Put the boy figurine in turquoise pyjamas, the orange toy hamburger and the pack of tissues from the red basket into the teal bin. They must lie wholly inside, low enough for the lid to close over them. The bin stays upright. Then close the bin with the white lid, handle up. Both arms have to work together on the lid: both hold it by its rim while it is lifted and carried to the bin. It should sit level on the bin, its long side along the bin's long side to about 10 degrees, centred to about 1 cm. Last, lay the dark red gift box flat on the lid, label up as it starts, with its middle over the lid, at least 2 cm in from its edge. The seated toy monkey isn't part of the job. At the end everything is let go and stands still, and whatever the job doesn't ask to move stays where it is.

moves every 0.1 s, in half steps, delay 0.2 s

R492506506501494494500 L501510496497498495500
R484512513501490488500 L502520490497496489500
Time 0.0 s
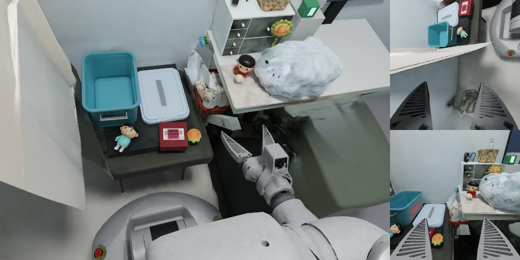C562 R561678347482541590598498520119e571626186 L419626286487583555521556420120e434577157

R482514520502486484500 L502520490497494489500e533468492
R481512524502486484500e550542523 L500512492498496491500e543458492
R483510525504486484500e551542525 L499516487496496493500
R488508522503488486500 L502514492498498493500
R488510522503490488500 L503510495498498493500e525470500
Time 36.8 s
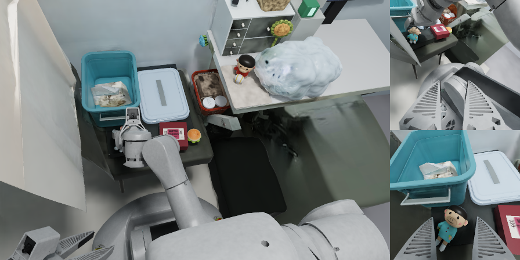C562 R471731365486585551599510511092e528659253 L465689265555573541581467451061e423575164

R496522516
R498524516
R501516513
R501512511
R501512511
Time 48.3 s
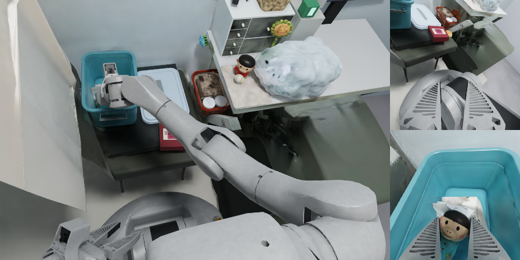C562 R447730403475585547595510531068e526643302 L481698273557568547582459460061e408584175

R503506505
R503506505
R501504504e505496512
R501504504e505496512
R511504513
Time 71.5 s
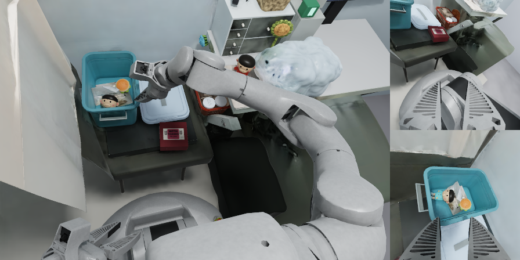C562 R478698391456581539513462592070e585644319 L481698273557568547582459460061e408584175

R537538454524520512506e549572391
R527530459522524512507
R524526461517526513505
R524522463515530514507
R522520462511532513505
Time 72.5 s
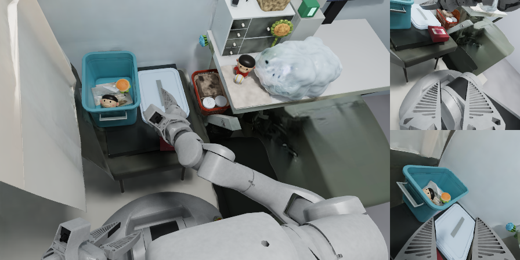C562 R493699380471552581562446557093e585671270 L481698273557568547582459460061e408584175

R532518473492536516506
R532522479488534515510
R531526485486534515508
R530534487481532516512
R526540488479530517509
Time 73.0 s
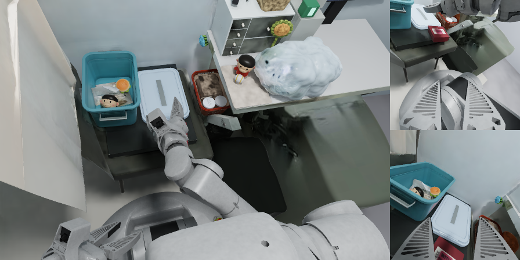C562 R501702376489555583583459538106e569673252 L481698273557568547582459460061e408584175

R521548481477528519509
R519554474477526519506
R521558468476526521500
R523560465474524520500
R517556459477520519500
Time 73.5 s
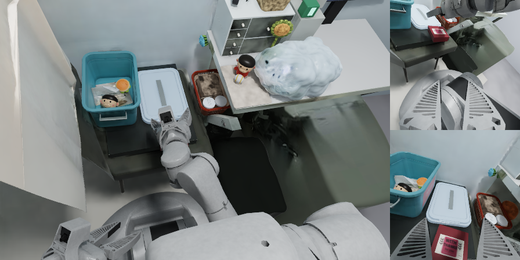C562 R509713373499568574595479521118e553669243 L481698273557568547582459460061e408584175

R508548459482514514500
R506542462487510511500
R508534469487508509500
R503524478492506506500e501500496
R501516482495504505500e507502496
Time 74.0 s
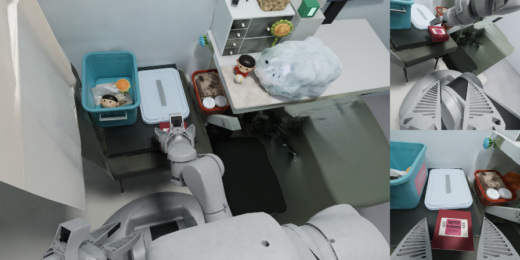C562 R512723366499577564599493511119e546665237 L481698273557568547582459460061e408584175

R508516484496504501500
R506518483495504503500
R502514484495504503500
R502514486
R502512486495502503500
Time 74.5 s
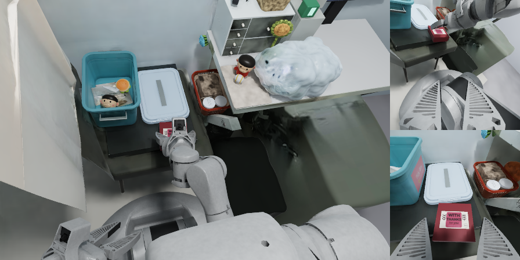C562 R513726363498579561600496508119e545665236 L481698273557568547582459460061e408584175

R503514486
R502512486495502503500e507502496
R501510488
R505506495
R502502499
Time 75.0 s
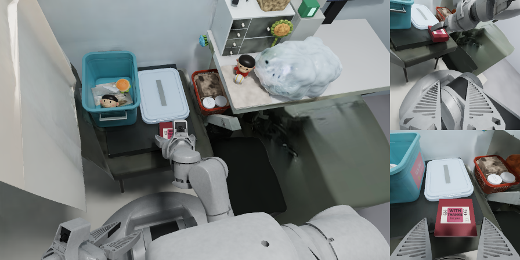C562 R513728361497581559600499507119e545665235 L481698273557568547582459460061e408584175

R503502497
R501504496
R501504496
R501504496
R501504496
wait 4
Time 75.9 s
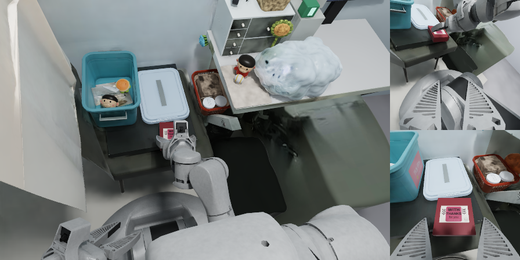C562 R513728360497581559600499506119e546665236 L481698273557568547582459460061e408584175

R497514514
R493528527
R495518528502502500500
R496514526
R498516524
R500516525
R499508518
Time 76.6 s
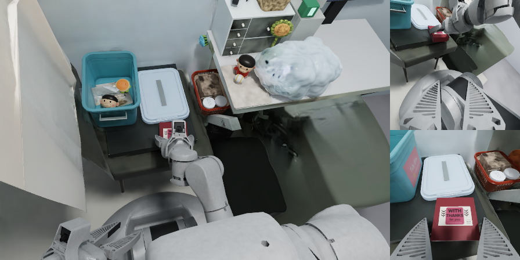C562 R512735364498581558600499506119e546666239 L481698273557568547582459460061e408584175

R500506516e512508518
R500506516e512510518
R504504517
R500504515
R498504514
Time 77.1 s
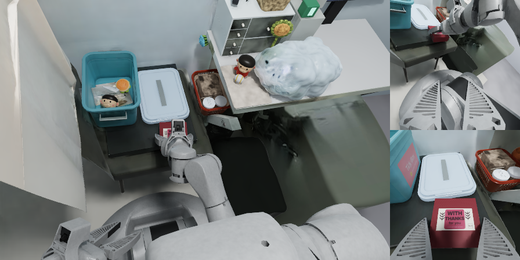C562 R512738367498581559600498506119e548667242 L481698273557568547582459460061e408584175

R498504514
R498504514
R499502510
R500498508500500500493
R500496506500500500493
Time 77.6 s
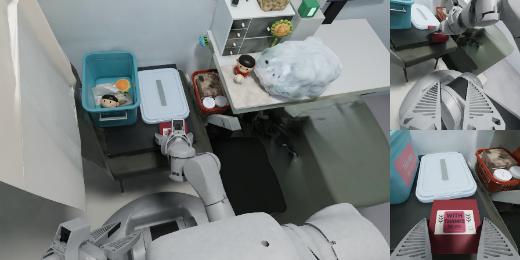C562 R512739369498581559600498506120e548668243 L481698273557568547582459460061e408584175

R499496506502500500486
R499496506502500500486
R499496504500500500493
R498498501500500500493
R499496504502500500493
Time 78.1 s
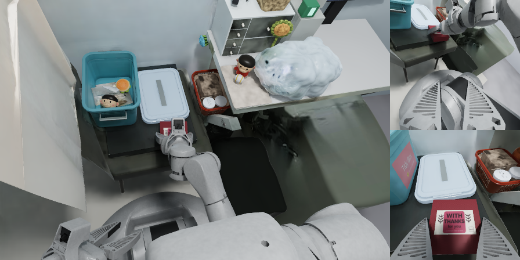C562 R512739369498581559600498506116e548668244 L481698273557568547582459460061e408584175

R501498504
hold
hold
hold
R499482496
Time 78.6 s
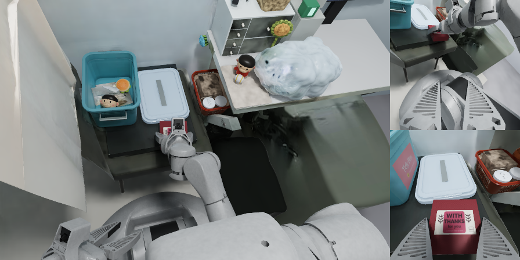C562 R512739370498581559600498505116e547668244 L481698273557568547582459460061e408584175

R500462494
R472466489498496500490
R440480485498494501490
R454488494
R457494497500496500490
R443496496502494499490
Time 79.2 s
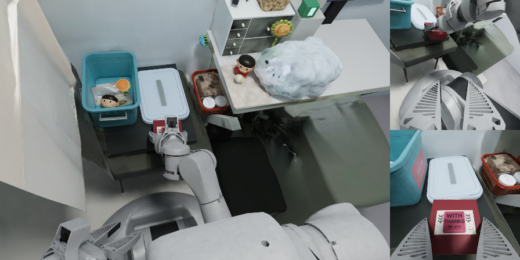C562 R504733367495581558600499509116e544666244 L481698273557568547582459460061e408584175

R445496496
R449496497500496500490
R439496497500494500490
R447494499
R449494499500496500490
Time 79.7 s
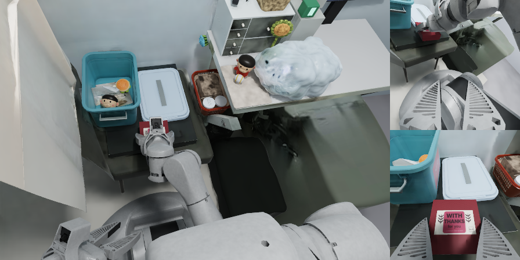C562 R490733365492581558599499514116e540665245 L481698273557568547582459460061e408584175

R437494496500494498490
R445494498502494500490
R449494499502494500490
R447496497
R445494496500494500490
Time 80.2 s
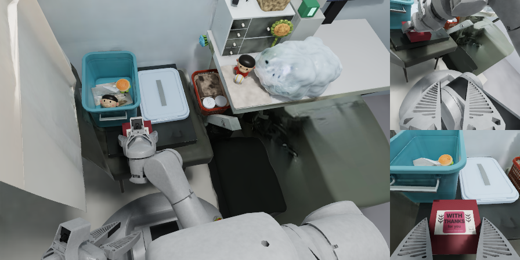C562 R477733363490581558598499519116e535662247 L481698273557568547582459460061e408584175

R458500502
R466506504
R472506503502498500490
R477504502
R487502503
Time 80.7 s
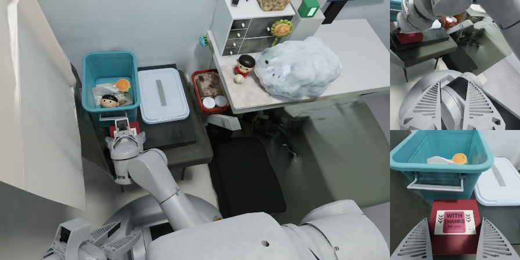C562 R467734362488581557598499522115e531661250 L481698273557568547582459460061e408584175

R495504505
R497506505e510508511
R499508504e512510511
R501510504
R499510504
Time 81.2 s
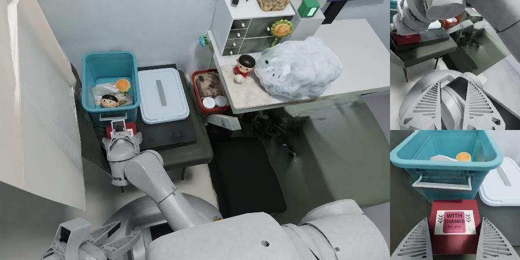C562 R465736362488581558597499522115e532661251 L481698273557568547582459460061e408584175

R496510501
R496506501
R496502501
R496500501
hold
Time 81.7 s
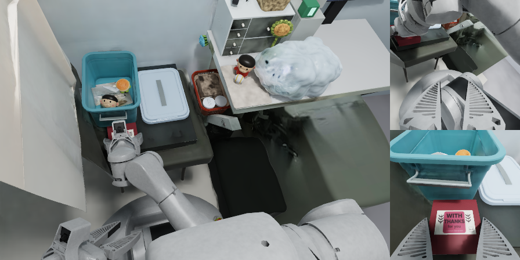C562 R465738363488581558597498522115e533662252 L481698273557568547582459460061e408584175

hold
hold
R498498500500498500514
R498500500500498500505
hold
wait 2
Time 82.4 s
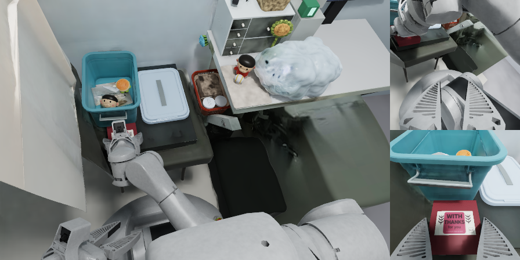C562 R465738363488581558597498523119e533662251 L481698273557568547582459460061e408584175

hold
R503482486
R506466475500500502500
R509460463507500512500
R510460459515500522500
R518486470509502513500
R519506484
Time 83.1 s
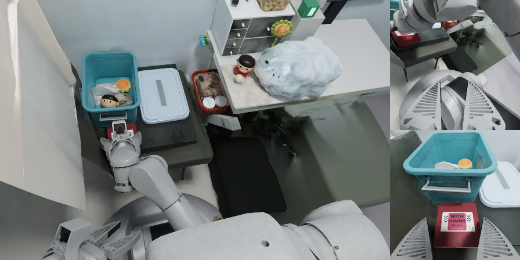C562 R464728358480575562597506524119e536663246 L481698273557568547582459460061e408584175

R509504498
R508502502
R508502502
R508502502
R506502500
R504502499
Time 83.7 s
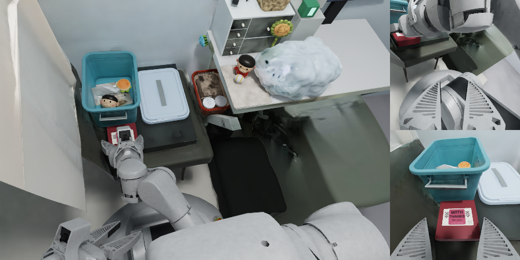C562 R466729356479575563597507524119e542665241 L481698273557568547582459460061e408584175

hold
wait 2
R508498510504496499500 L504502509502496500500
R515498520506494500500 L508506518502492499500
R520496526509492498500 L510504527505492497500
R518496525509494498500 L506502524505494497500
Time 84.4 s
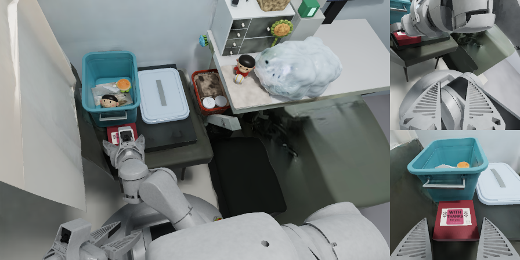C562 R467729357479574564597506525119e544666241 L482699274555568548583459462061e408585175

R519496523509494498500 L503500519504494499500
R520492526509494498500 L504500517504494499500
R523492531509494496500 L504502517504496499500
R523492531509494496500 L504502517504496499500e488510514
R523492531509494496500 L502504517e488510514
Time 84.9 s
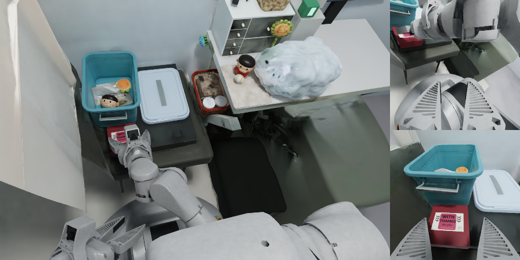C562 R472729362476570568595502531119e551669243 L484699278554565553584458465061e407589176

R525492531509494496500 L505504514502496499500
R525492531509494498500 L504504516502494499500
R517492523506496500500 L501500513
R517492523505498497495 L501500513
R518490525507500498495 L500502515502496499500
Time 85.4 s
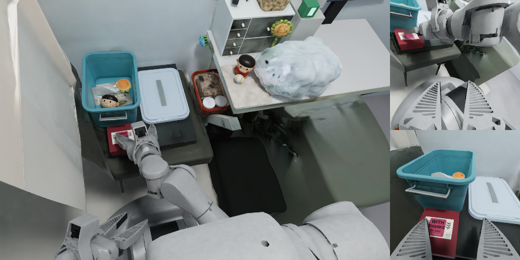C562 R476728367475566570593498536119e557671246 L485700281553564556585458468061e406592178

R523490531507500496500 L504504516
R524490529507500496500 L502502517502496499500e491510512
R523490531509500496500e505502503 L502502517504496499500
R521490530509502498500e506502501 L502502515502496499500
R521496522505502497500 L502504517502496499500
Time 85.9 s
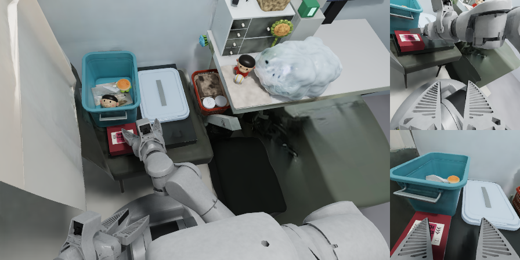C562 R481726373477563574593493535114e560672248 L486701283552562558585457469061e405595179

R522500520505500497500 L502502515502496499500
R523496524507502496483 L500502515502496499500
R524494529509504496483 L502502515502496499500
R522494528509504496492 L502502517502496500500
R522494528507504496500 L501502519502496500500
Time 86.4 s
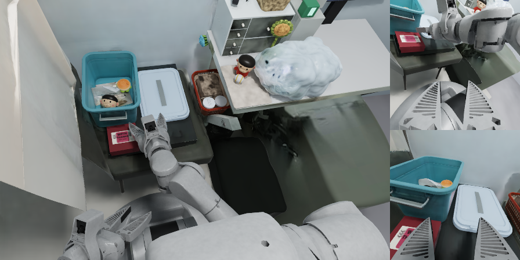C562 R486725378480559578594489533095e562672249 L487702286551561560585457471061e404599181

R522494528507504496500 L504500517502496499500
R522492528509504496500 L504500517504496499500
R524494529509504496500 L500502516502496499500
R520494526507502496500 L498502516502496500500
R520494526509502496483 L500504516502496499500
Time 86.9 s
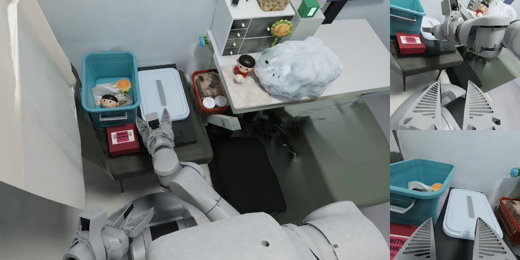C562 R491724383484554582594484529096e563673250 L488703289550560563586457473061e403602182

R522492526512502495483 L504502517502496499500
R522494526512502495492 L501502521504496499500e491516518
R518492525512500495500 L503502521504496499500e491516518
R520492526514500493500 L501504521502494499500
R521492524514500493500 L501502521
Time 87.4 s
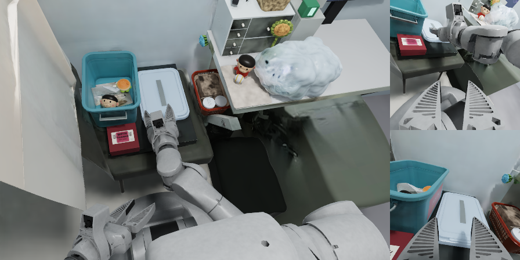C562 R496723389487548587594478526078e566673251 L490704292548558565586456476061e402606185

R514496516507500496500 L500500516
R514494516508500494486 L501502519502496500500
R520492519513498491486 L501506521502494499500
R524492520515496489493 L501504529504494499500
R526492519515498489500 L499504529504494499500
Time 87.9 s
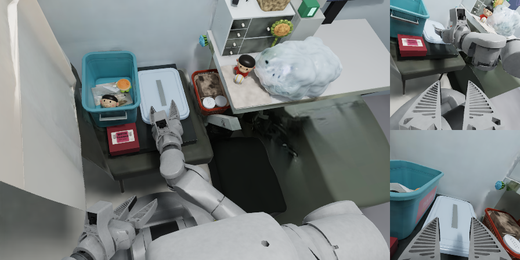C562 R501721393490540591593470523063e569673252 L491706296546558567587455478061e402611187

R519494515511498490500e510500502 L497500526
R519494513511496488487 L497502528504496501500
R526494513514496487487 L499506529502494500500
R530498512514496485493 L498506532502494499500
R525500508512496486500 L499506529502496499500
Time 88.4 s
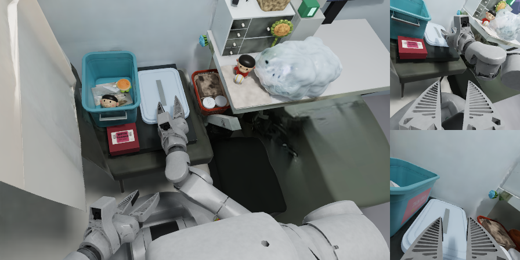C562 R507719396491530595589459521049e573673254 L492707301544556570587455481061e402617189

R527498509512496485500 L498508531502494500500
R529496509513494483500 L498508532502494500500
R531496510513494481500 L497506536504494501500
R523496508510496484500 L497506528
R521498505510496484500 L497506528502496500500
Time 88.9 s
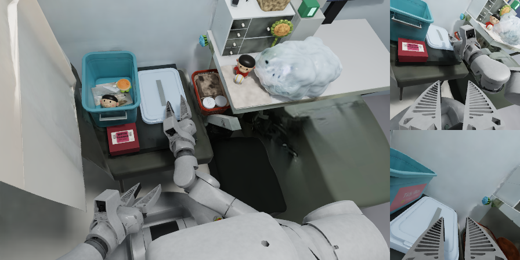C562 R513719397490521597581445520049e579673255 L493709307542555573587454484061e404625191

R523498506511496482500 L498508531502494500500
R528500505511494480500 L498508532502494500500
R521500505508496485500 L497504528
R522502503508496484500e509498498 L497506528502496500500
R522502503509494482500e511498497 L499508529502496500500e520534501
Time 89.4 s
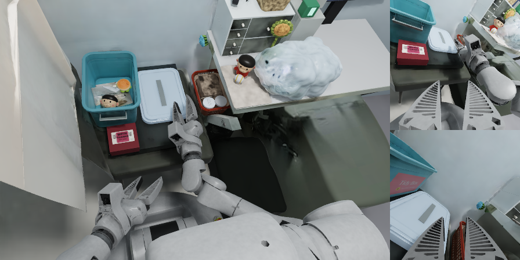C562 R519719398489514598572433518049e584672256 L494710313539554575588454487061e407633192

R529512499507496479500 L495508534502494500500
R525510500504496484500 L497506526
R523512498504496483500 L497506526501496502500
R524512496505494479500 L499510529501496502500
R528514497506494477500 L498508532502496500500
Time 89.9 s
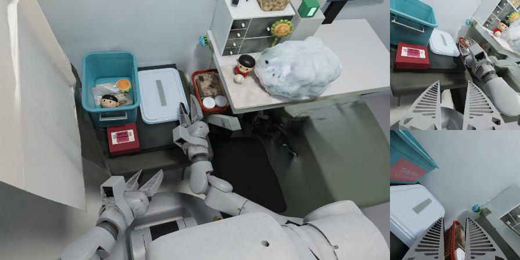C562 R523719398487509599560422515049e588672256 L494712319537553577588454490061e411639194

R523512500504496483500 L497506526
R521514497504494483500 L497506526501496502500
R521512497505492481500 L499508529501494502500
R525514498506492477500e518494501 L497508534501494502500
R519512499504496483500e509496498 L497506526
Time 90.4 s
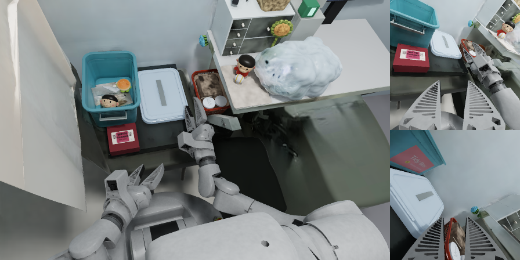C562 R528721397483507598546412514049e592670257 L495714325534552578589454493061e414645196

R523518498502496484500 L497504526500496500500
R523518500503492480500 L497508528
R523522498504492476500 L498508532500496502500
R518514501503494482500 L500506525e520524509
R515516506502494484500 L500504525502496500500e523524508
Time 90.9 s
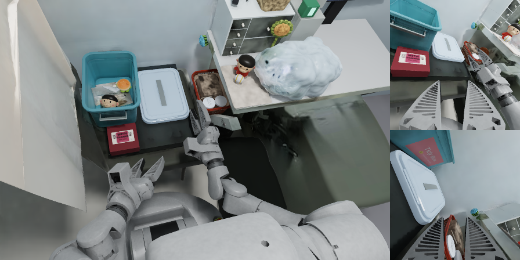C562 R532725395478506597530405513049e597669258 L494716332531553579589455496061e418651200

R513520505501492480500 L499508529502494500500
R513524505502490478500 L500508531500494500500
R513516507500494484500 L497502528
R508518508500494484500 L500504525500496502500
R502522507501492482500 L500508525
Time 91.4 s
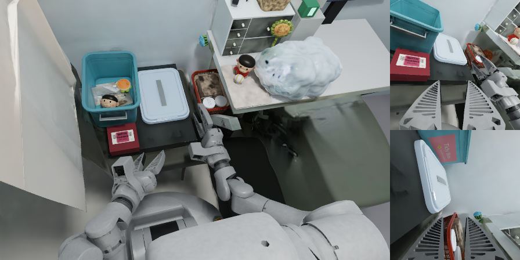C562 R535730395472509596515402514049e600667260 L494717338527553580589455499061e422656203

R504528509499490481500 L498506531500496502500
R505524512498492483500 L497506526
R503518511499494487500 L499506527500496502500
R501518511499494487500 L498508531500494502500
R499520510499494487500 L500506533500494502500
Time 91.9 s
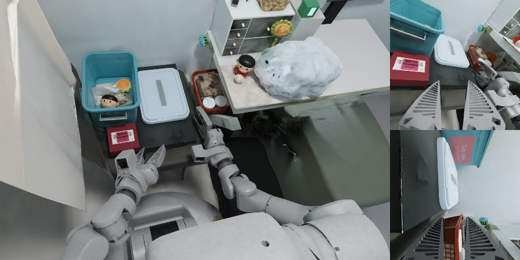C562 R534736395467514593500401515049e602666263 L495719343524554581590456502061e425660208

R502512509498496491500 L497504526
R502504507 L497504526500496502500
R500498506 L499508529499494504500e527518517
R500496506 L500506531499494504500e530520520
R500496506 L500504523
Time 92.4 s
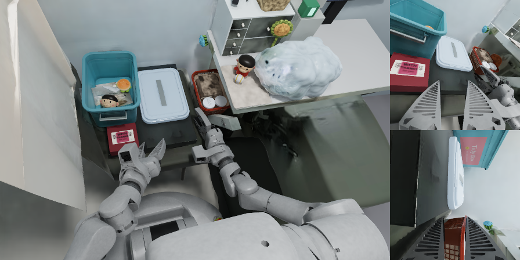C562 R534739396465518592494402517049e603666265 L494721350520555581590458507061e430664212

R501498504 L498504524500496502500
R501498504 L497508528499494504500
L500506533499494504500
L500504525
L497504526500496502500
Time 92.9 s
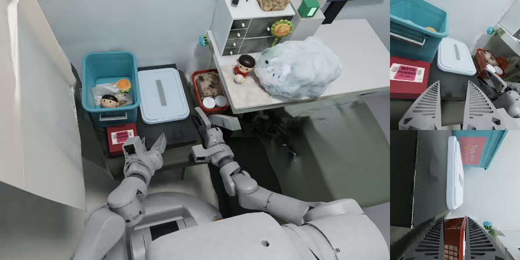C562 R534739397465518592494402517049e603666265 L494723356515556582591459511061e435667217

L497506528499494504500
L498506532499492504500
L500504525500494502500
L497502526500494502500
L495504530499492504500
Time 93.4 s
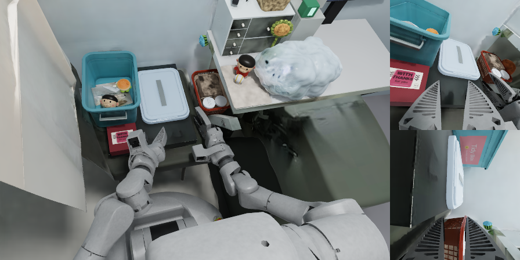C562 R534739397465518592494402517049e603666265 L494724361510557581591461516061e439670223

L495502534499490504500
L497500526500494502500
L497500528500492502500
L495504530499490504500e541508519
L496502532501490502500e545508520
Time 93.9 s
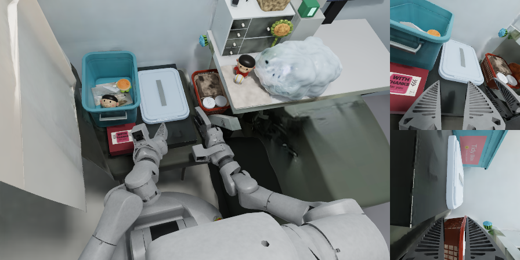C562 R534739397465518592494402517049e603666265 L493726367504559581591464522061e445672229

L500502525500492500500
L498502522500492502500
L494500523501490504500
L496500524501490502500
L495500521500490502500e540502514
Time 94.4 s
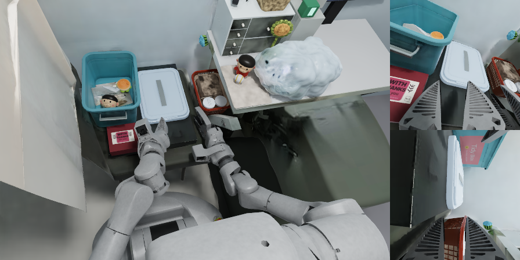C562 R534739397465518592494402517049e603666265 L493728373496559581590466529061e453673233

L495498519500492502500e541502510
L503502513500494502500
L502508509500494502500
L497502512501492502500
L495498513503492503500
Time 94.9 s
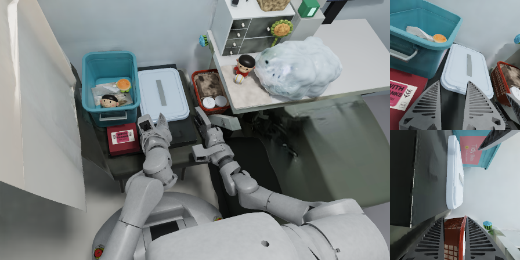C562 R534739397465518592494402517049e603666265 L492729376489559580588468535061e460673236

L495498511501492502500e532498504
L495500511501492502500e532498504
L502504507500494500500
L501504504500494500500
L497498505501494502500
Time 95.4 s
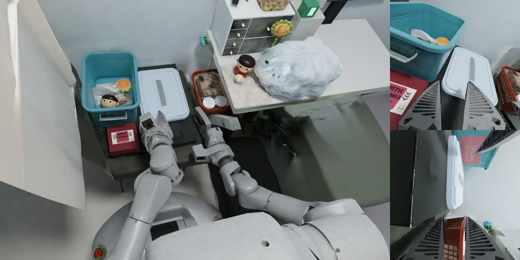C562 R534739397465518592494402517049e603666265 L491729379483558580586470541061e464673238

L498496508
L498498508501496502500
L496498509
L498496508502496500500
L496496507
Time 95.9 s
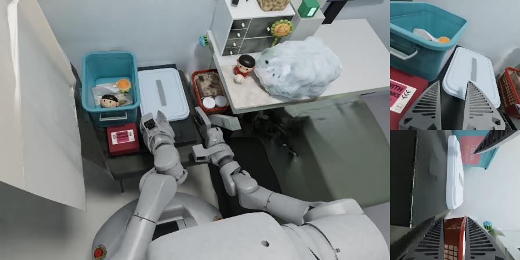C562 R534739397465518592494402517049e603666265 L490730380479558579585471544061e467673240

L496496507501494502500
L494496507503492503500
L498496508503494503500
L496498507503494503500
L496496507503492503500
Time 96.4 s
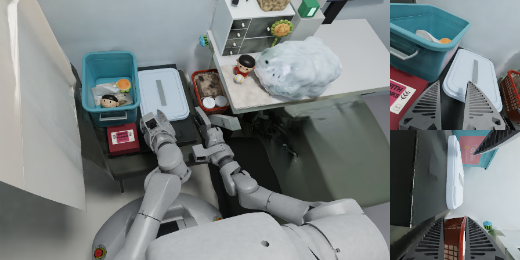C562 R534739397465518592494402517049e603666265 L489730381475556579584471547061e469672242

L496496507501492502500
L499494506
L500494506
L499494504
L499494504
